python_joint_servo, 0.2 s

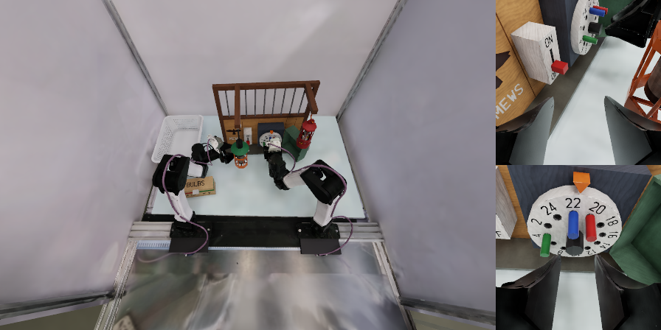R joints 40 105 39 62 39 -5, 411 -99 137, 100 2 -6, 3 -99 12, 38. L joints -9 108 39 69 54 1, 391 106 141, 45 -89 1, -89 -45 -1, 60. Camera -180 7 961, 50 2 -86, 1 -100 -2
right.servo_j([0.703, 1.832, 0.686, 1.074, 0.673, -0.082])
right.gripper.move(0.038)
left.servo_j([-0.164, 1.887, 0.677, 1.202, 0.948, 0.015])
left.gripper.move(0.060)

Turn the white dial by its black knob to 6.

right.servo_j([0.743, 1.952, 0.662, 1.284, 0.716, -0.461])
